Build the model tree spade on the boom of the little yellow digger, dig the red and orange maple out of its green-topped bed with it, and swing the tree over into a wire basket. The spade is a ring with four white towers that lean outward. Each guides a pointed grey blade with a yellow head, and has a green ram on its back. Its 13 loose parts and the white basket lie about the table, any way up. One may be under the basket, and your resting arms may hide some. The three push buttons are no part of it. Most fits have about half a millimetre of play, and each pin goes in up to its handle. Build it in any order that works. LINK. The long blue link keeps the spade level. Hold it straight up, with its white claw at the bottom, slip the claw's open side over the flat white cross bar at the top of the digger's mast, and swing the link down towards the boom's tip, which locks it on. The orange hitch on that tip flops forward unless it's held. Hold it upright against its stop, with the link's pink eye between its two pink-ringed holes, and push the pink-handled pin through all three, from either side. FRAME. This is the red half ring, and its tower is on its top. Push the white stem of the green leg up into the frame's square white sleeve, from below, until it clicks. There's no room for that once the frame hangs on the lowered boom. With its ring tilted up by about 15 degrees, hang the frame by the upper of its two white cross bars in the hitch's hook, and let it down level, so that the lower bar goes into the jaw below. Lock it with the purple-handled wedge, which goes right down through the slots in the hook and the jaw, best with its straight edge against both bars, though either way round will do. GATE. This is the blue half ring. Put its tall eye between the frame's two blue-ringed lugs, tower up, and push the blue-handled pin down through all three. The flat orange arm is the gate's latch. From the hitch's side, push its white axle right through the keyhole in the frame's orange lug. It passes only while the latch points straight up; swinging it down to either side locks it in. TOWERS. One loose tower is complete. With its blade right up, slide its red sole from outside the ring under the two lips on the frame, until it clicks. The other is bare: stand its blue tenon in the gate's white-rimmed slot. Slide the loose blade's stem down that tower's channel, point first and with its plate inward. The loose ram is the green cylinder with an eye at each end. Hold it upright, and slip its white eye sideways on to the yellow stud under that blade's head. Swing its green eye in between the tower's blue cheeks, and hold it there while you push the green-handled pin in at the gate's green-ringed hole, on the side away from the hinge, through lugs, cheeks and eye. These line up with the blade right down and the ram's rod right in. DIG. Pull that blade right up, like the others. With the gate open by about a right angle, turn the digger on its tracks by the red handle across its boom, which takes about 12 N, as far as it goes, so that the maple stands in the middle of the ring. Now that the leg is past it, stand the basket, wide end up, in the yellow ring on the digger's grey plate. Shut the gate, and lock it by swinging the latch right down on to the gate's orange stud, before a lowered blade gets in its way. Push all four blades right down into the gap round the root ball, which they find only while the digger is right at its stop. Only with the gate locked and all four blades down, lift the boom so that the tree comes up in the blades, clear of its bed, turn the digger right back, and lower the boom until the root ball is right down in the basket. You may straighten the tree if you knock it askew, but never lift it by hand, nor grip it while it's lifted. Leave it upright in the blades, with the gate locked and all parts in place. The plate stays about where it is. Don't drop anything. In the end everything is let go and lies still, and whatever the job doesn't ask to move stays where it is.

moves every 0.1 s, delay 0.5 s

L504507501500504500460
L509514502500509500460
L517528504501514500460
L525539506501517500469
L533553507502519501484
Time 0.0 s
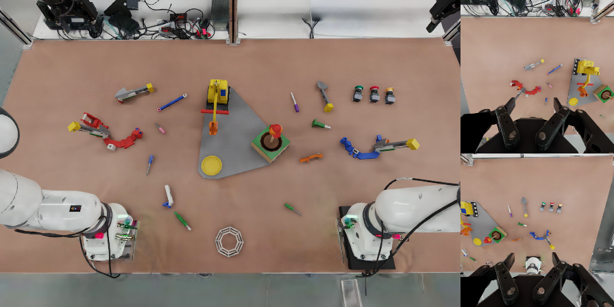C570 R644630385498599486600502500084e630591284 L375648410504600496600496498085e366594297

L538562507502521501493
L541570507502522501500
L542574507502523502500
L541575507502523502500
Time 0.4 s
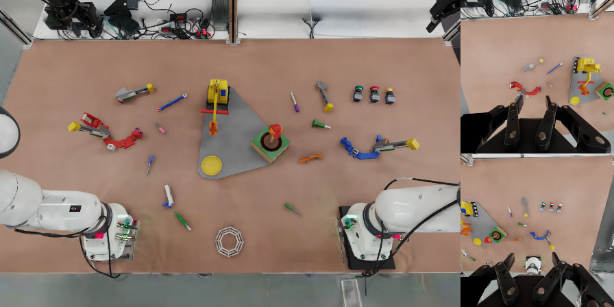C570 R644630385498599486600502500084e630591284 L378654411504600496599496490043e367594297

L540575508502523503500
L539574509502522503500
L538573510502522503500
L538573510502522502500
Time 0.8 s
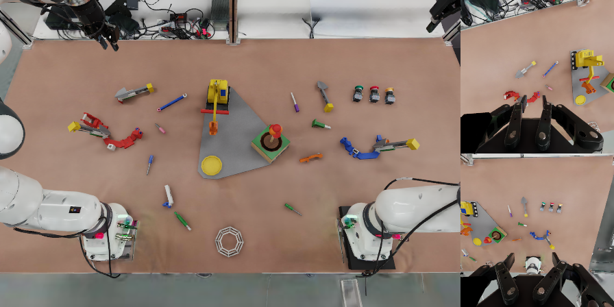C570 R644630385498599486600502500084e630591284 L391673414504600496595495471036e369595300

L538574511502522502500
L537575511502523502500
L537575512502523502500
L536573512503522502500
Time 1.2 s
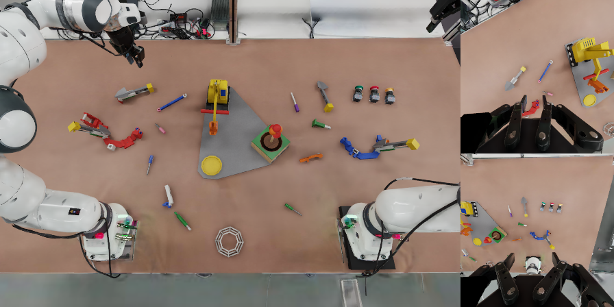C570 R644630385498599486600502500084e630591284 L404697415503600497588496452036e372598307

L534570512503521502500
L528559512502520502500
L523550512502518502500
L516536512502515501500
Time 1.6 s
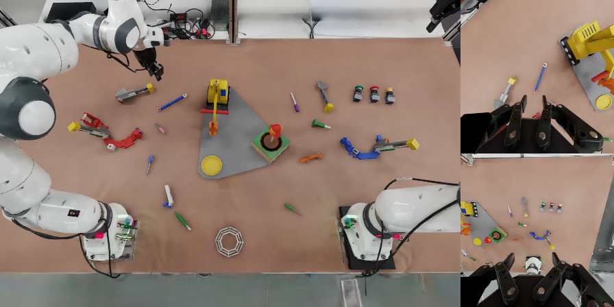C570 R644630385498599486600502500084e630591284 L416720417502600497576497435036e377605317

L511526512502512501500
L506513510502509501500
L503504508502506501500
L503498507502505501500
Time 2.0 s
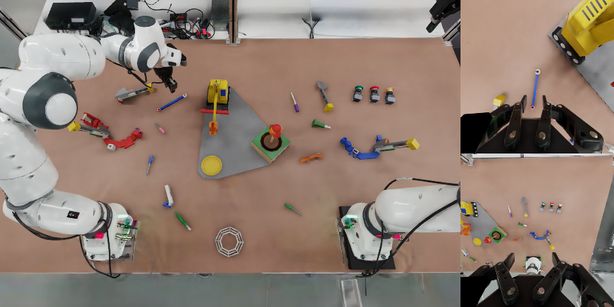C570 R644630385498599486600502500084e630591284 L425741418500600498563498423036e381613326

L502496506502504501500
L502496505502504501500
L502497504502503501500
L502498503
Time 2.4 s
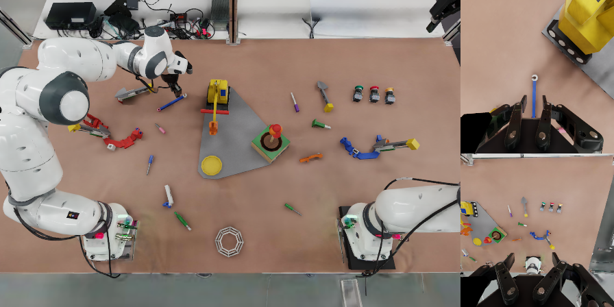C570 R644630385498599486600502500084e630591284 L427748419500600498557498418036e383618331

L502498502
hold
hold
hold
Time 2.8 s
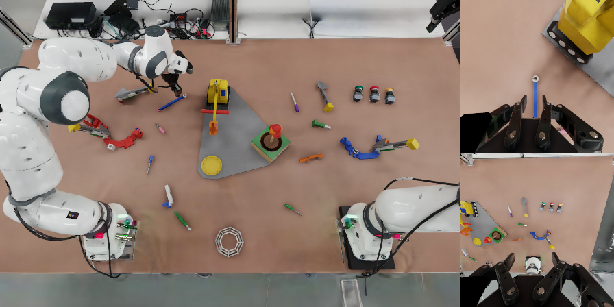C570 R644630385498599486600502500084e630591284 L428747420500600499556500417036e383618331

hold
hold
L499508500
L499515500
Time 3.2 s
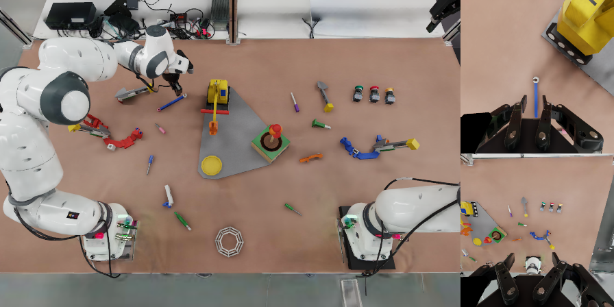C570 R644630385498599486600502500084e630591284 L428747421500600500555501416036e383618331

L499524500499501500500
L499530500
L499526500
L499523502
L498519504
L498516504
L497514504
L497511504
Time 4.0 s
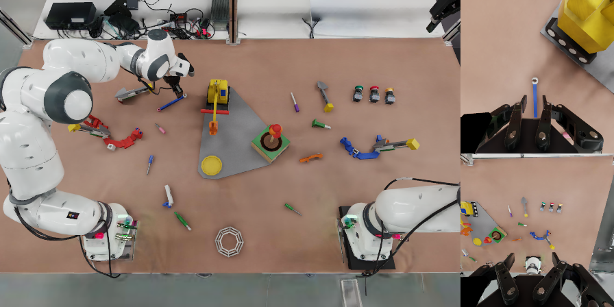C570 R644630385498599486600502500084e630591284 L428753420500600500554500416036e383620333

L497510504
L497510504
L497511504
L497512504
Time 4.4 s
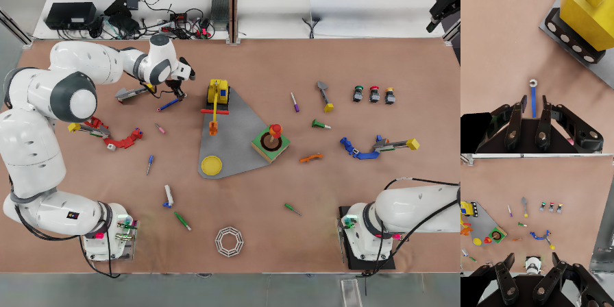C570 R644630385498599486600502500084e630591284 L429758420500600499554499416036e384623335

L497510504
L497507504
L497505503
L497503503
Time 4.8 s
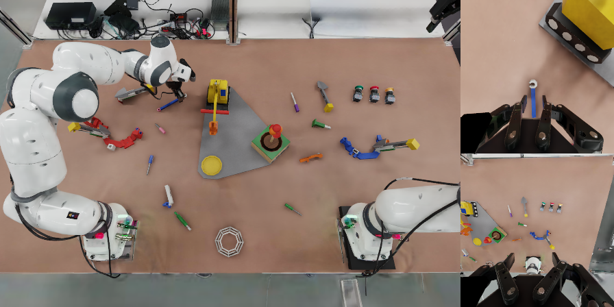C570 R644630385498599486600502500084e630591284 L429760420500600499553499415036e384624336

L497502503
L499502502
hold
hold
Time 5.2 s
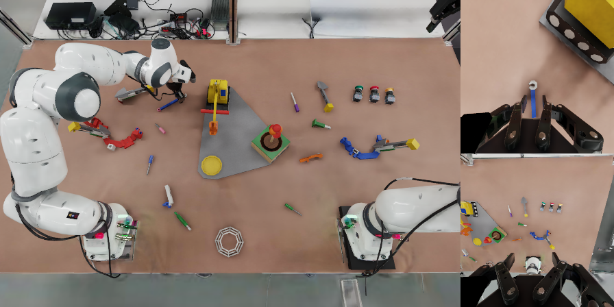C570 R644630385498599486600502500084e630591284 L429762420500600499553499415036e384625337

hold
hold
hold
hold
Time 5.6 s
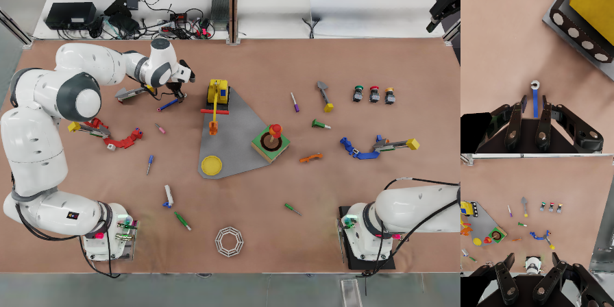C570 R644630385498599486600502500084e630591284 L428762421500600500554500416036e385626337

L499499499500499500465
L500499499500499500464
L500499499500499500466
L500499499500499500482
L499500498500499500491
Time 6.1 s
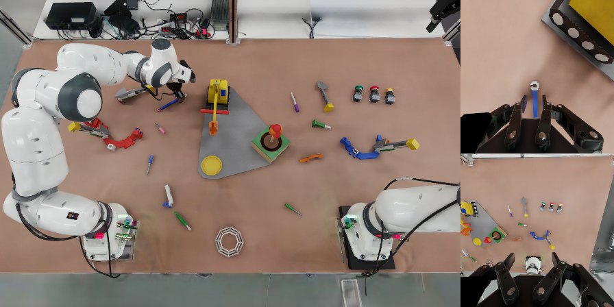C570 R644630385498599486600502500084e630591284 L428763421500600500554500416036e385626337

L499500498500499500491
L500500498500499500491
hold
hold
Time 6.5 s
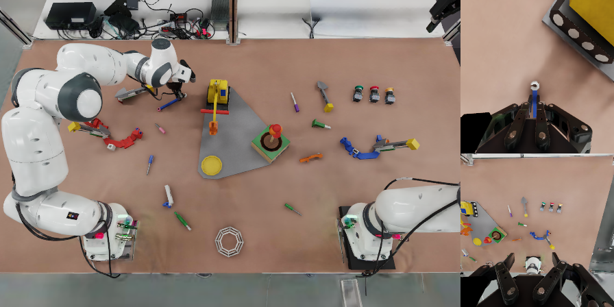C570 R644630385498599486600502500084e630591284 L428762421500600500554500416009e385626337

hold
hold
R497502499500496497471 L500492499
R493504498500492495471 L500484499
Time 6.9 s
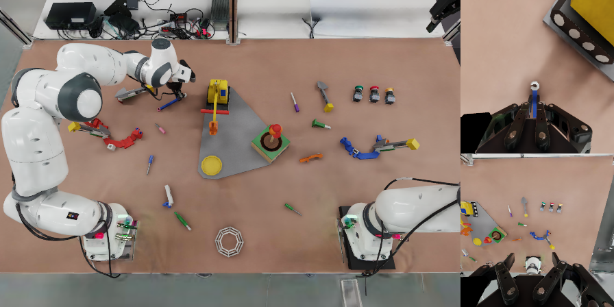C570 R644630385498599486600502500084e630591284 L428762421500600500554500416009e385626337

R484510495500485490472 L500471499499499499491
R477514493500480486487 L501459498497497499491
R462523487501474481500 L504454496490491497491
R450529480501470478500 L509453494484486495491
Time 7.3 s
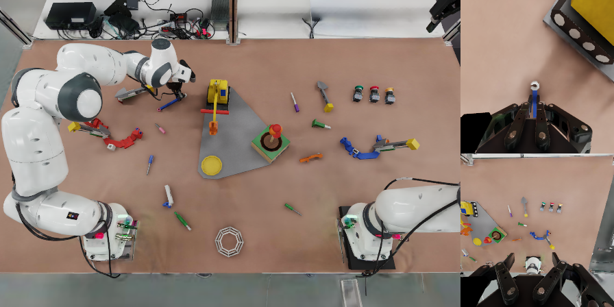C570 R644630385498599486600502501084e630591284 L428763421500600500555500416009e385626337

R441534474502468477500 L518453496476479492491
R437537470502467477500 L525455499472474490491
R438539469502468478500 L533457503468470488491
R441540471502469479500 L540460507467468486491
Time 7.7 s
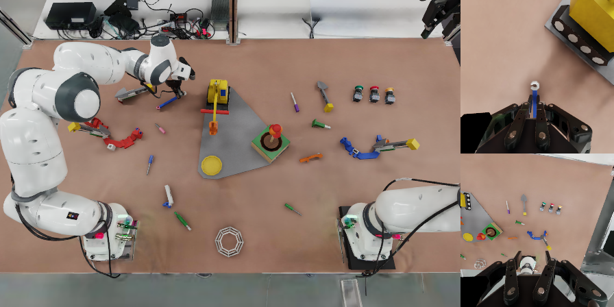C570 R639633386508598484599494514056e628591283 L428758422499600500556500417009e384624336

R442540474502470480500 L545464510466467485491
R442539477502471480500 L548465512465467484491
R441538479503473480500 L549465512465467484491
R439537481503473481500 L549463513466466483491
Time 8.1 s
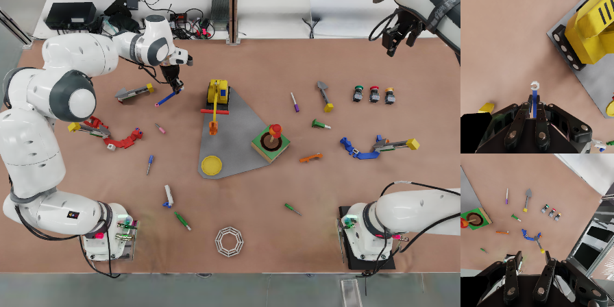C570 R616645381536593491584472547056e623590274 L430741418505597476574481436009e383626337

R437538483503474481500 L548462513466466483491
R434539486502474482500 L545459513467466483491e498588516
R432541489502475482500 L542458512467466483491
R430542491501475482500 L539457510467466483491
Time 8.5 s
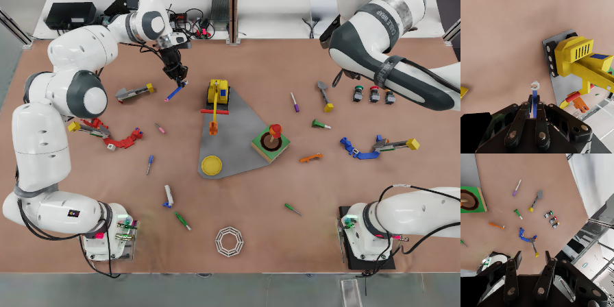C570 R598656374552585503562460567055e620590270 L439731418522586453587461470009e383639344

R429543491501475482500 L537454507467467483491
R429542489501476482500 L536450504467467484491
R427540489500476482500 L534450498466467485491
R425539489500477482500 L533452493466467487491
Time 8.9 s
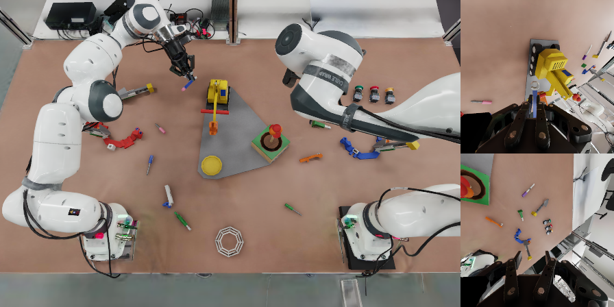C570 R576669366565572523528449581055e615591273 L455722420552561441584451524009e382660351

R423539489500477482500 L529458489466468488491
R423541488501477482500 L526463487467468489491
R422542488501477482500 L519472486470470490491
R423542487500477482500 L513479486473472491491
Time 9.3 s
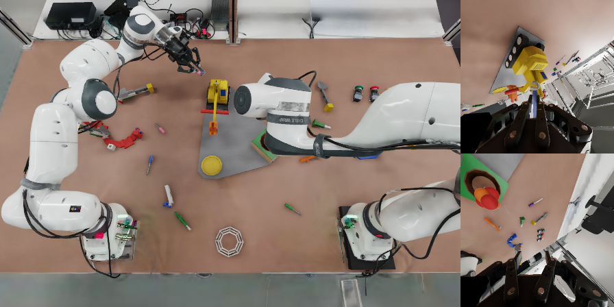C570 R555683362568560542494447584055e606595285 L467714424579534449562457566009e376658352

R423541488500476481500 L506487486478477492491
R423539489500476480500 L502492488482481493491
R424539490501475479500 L498496491489487495491
R424539489501475479500 L496498494495491495491
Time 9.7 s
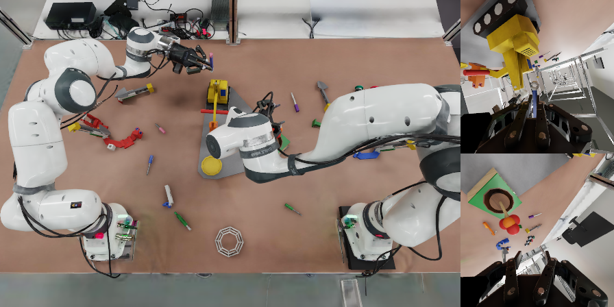C570 R534695358563548561463450578055e591605296 L478706424594512469533479592009e369644349

R424539489501474478500 L496497497500493495491
R425539490501473478500 L496496500502494495491
R428538492502472478500 L497494501503495496491
R430538494501471478500 L496493501503496496491
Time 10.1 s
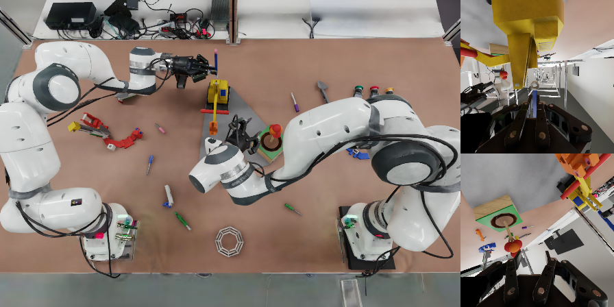C570 R511709354552538577434460564055e575619300 L480709418599504485515501599009e366636345

R443531499501474480500 L496492501504496496491
R455524503501476482500 L496490503504496496491
R468514505501481486500 L496487506504496496491
R477507506501485489500 L496487507504496496491
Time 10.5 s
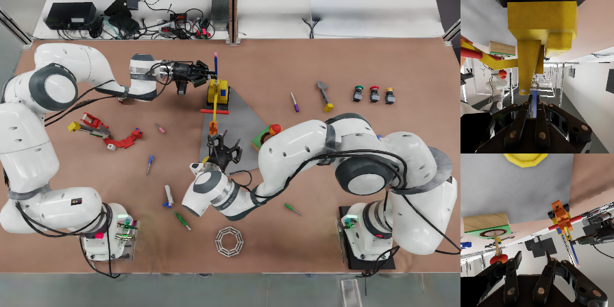C570 R490722350534528590412477541055e563633298 L480711417599503488512504599009e365635345

R485500504501490493500 L496487507504496496491
R491497501501494496500 L497489506503497497491
R494495499501496498500 L497492505
R495495499501497499500 L497495503
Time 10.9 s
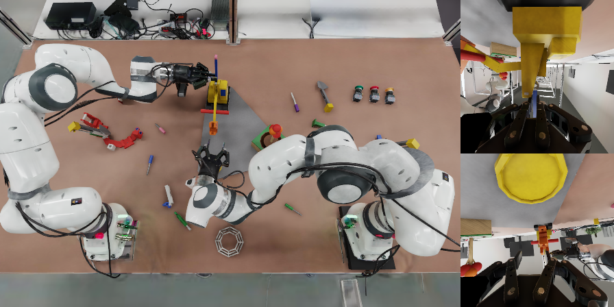C570 R476733350515524596402495517055e558641295 L480712415599503488512504599009e365635345

R495495499501497499500 L498497503
R496495499501497499500 L500498501
R497495499501497499500 L503499498
R498496499 L505500496
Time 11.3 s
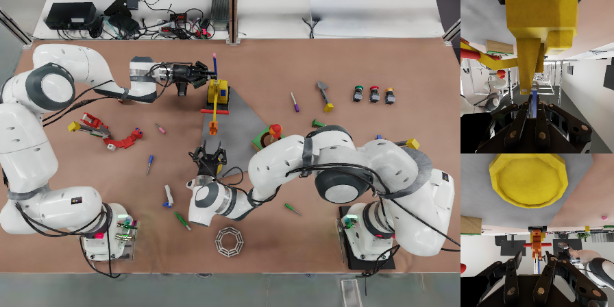C570 R474734351511524597401499511055e558642296 L480710416600499491509501600009e363635345

R500496500 L505501497
R501496500 L504501498
R501496500 L503501499
R501497501
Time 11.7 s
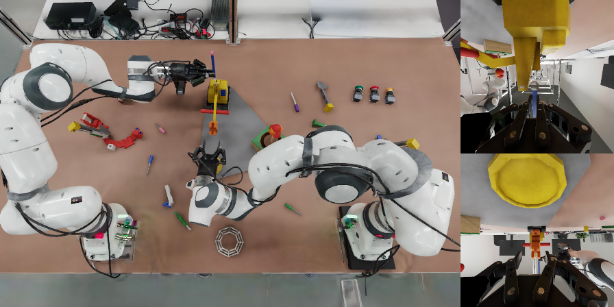C570 R472734351509523597400500510055e558642296 L478709418600500492508500600009e363634345

R501498501
L499501502
L499501502
L499501502
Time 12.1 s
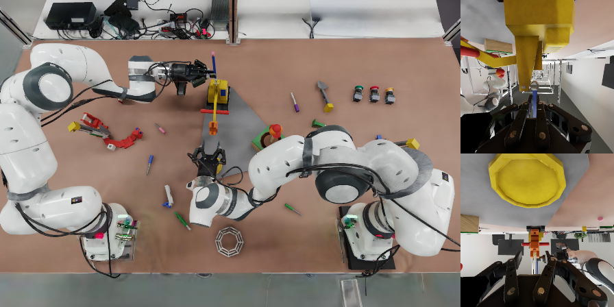C570 R472733350508523597400500508055e558642296 L479709417600499491509500600009e363634344

L499501502
L499501502
hold
hold
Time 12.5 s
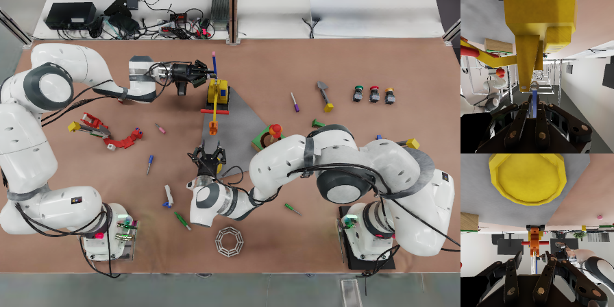C570 R472733351508522597400500508055e558641296 L479709417600499491509500600009e363634344

L502499501
L504498500
L505498499
L504498499
L502499500
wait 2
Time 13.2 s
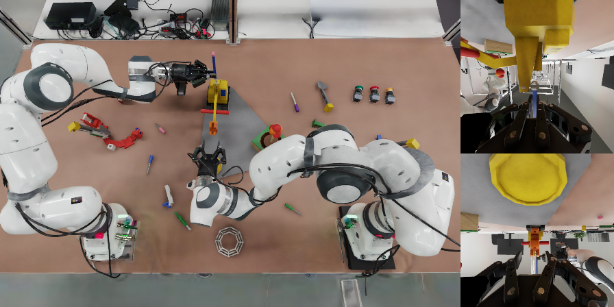C570 R472733351508522597400501508055e558641296 L479709417600500491509500600009e363634344

hold
L501499498
L501499496
L500499494
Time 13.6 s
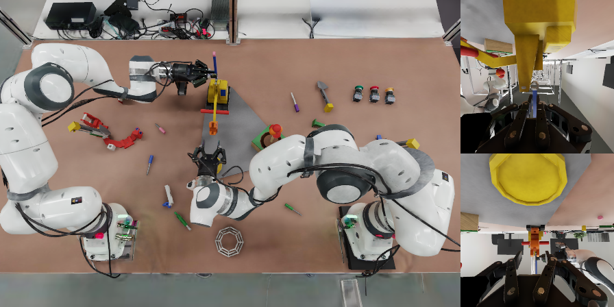C570 R472733351508522597400501508055e558641296 L480709417600500491509500600009e364634344

L500500491499501500491
L500500491
L500500492
L499499493
L499499493
L499499493
L499499493
L499499494
L499499494
L500500494
L500499496
hold
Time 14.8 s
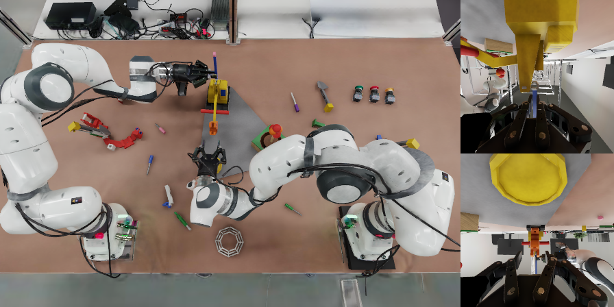C570 R472733351508522597400501508055e558641296 L480709416600500491509500600009e364633344

L500498501
L500498502
L500498502
L500498502
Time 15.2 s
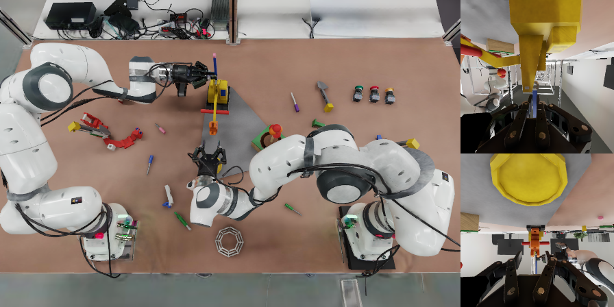C570 R473733351508522597400501508055e558641296 L480709414600500490510501600009e364633344

L500498502
L500499502
L500499502
L500500502
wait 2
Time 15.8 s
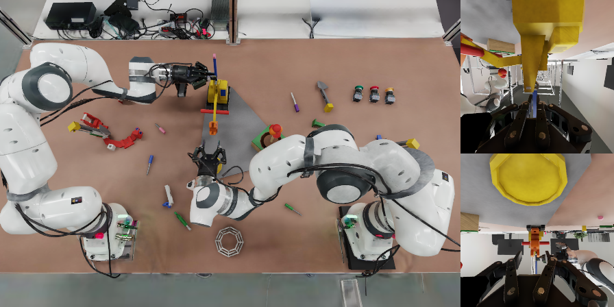C570 R472733351508522597400500508055e558641296 L480709414600500490510501600009e363632344

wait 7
L500501498
L500501495
L500502493
L500502489
L500502486
L499502485
L500503483
L501503480498502501491
L500500500500500500491
hold
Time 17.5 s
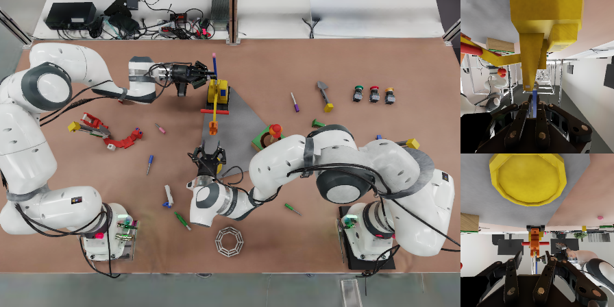C570 R472733351508523597400500508055e558641296 L480708415600499491509500600009e363632344

hold
hold
hold
L500502499
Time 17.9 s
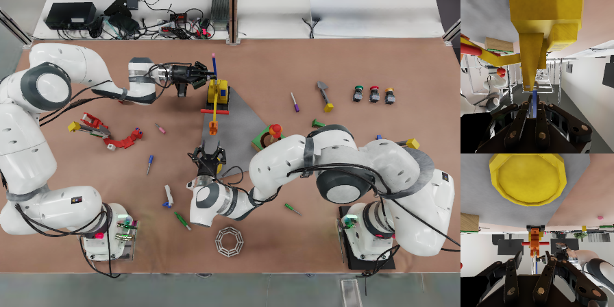C570 R472733351508523597400500508055e558641296 L480708415600498492508500600009e363632344

L500504498
L500506497499501502491
L500506497
L500505498
L500505498
L500505498
L500505498
L500505498
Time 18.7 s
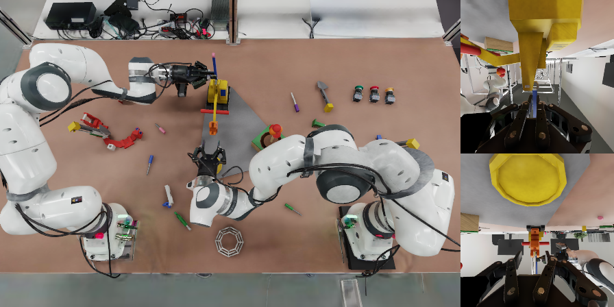C570 R472733351508523597400500508055e558641296 L480708415600498492508500600009e363633344

L500504498
L500504498
L500504498
L500504498
L500503498
L500502499
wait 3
L500500497
L500500495
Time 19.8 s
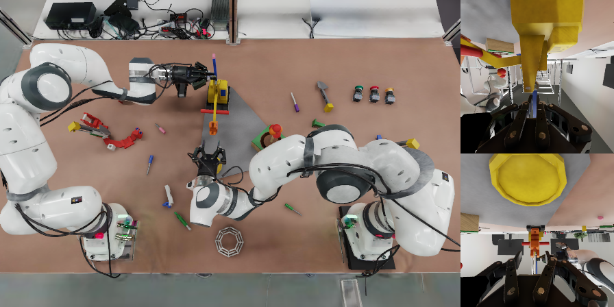C570 R472733351508523597400500508055e558641296 L480709414600499491509501600009e363633344

L500500493
L500500491
L499500489
L499501487
L499501487
L499501487
L499501487
L499501487
L499501488
L499502490
L499502493
L499501497
hold
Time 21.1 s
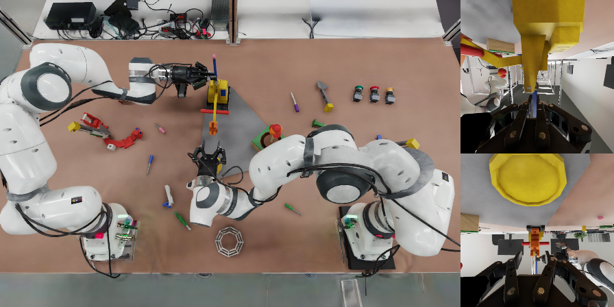C570 R472733351508523597400500508055e558641296 L480709413600500490510501600009e363632343

hold
R501502507 L499501497505499499491
R501504515 L499501495510499498491
R502506523 L499502492516499498491
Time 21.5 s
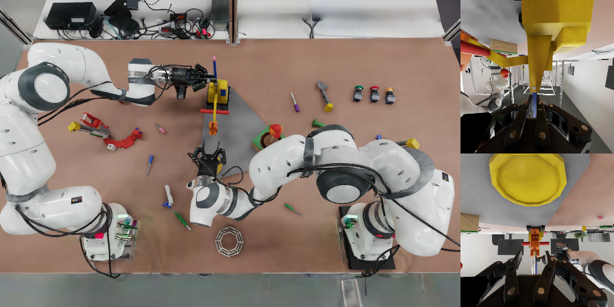C570 R472733351508523597400500508055e558641296 L480709411599501490510501599009e363631343

R501508529501500500500 L499502491520499497491
R498510532 L499503490522499497491
R495511532 L499503490523499497491
R493510529 L499504490523499496491
R492508525 L499504490523499496491
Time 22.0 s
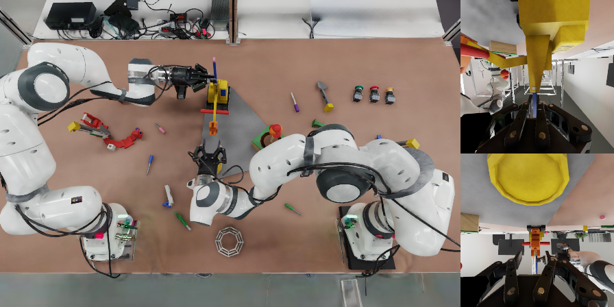C570 R474733353510523597400500510055e558641297 L480709410599501490510494599009e363630342

R491506516 L499505491524499496491
R491504509 L499506491524499496491
R490502504 L499506492524499497491
R490502502 L499506492524499497491
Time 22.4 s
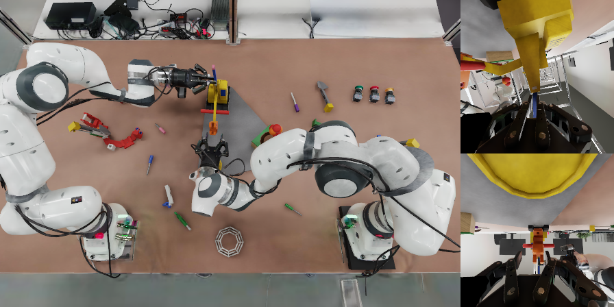C570 R476735361511522597401501511055e559642299 L479709409599501490510474596009e363630342

R490502502 L499507493524499497491
R490502502 L499507493524499497492
R492501503 L499507494524499497491
R494500502 L499508494524499497491
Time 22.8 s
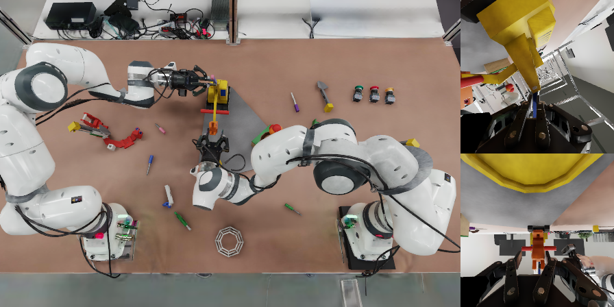C570 R476736365511522597401500512055e559643301 L479710406599501490510449585009e362629342

R496500501 L500508495523499497491
R498499499 L500508495524499496491
R499499498 L500508496524499496492
L500508497524499496492
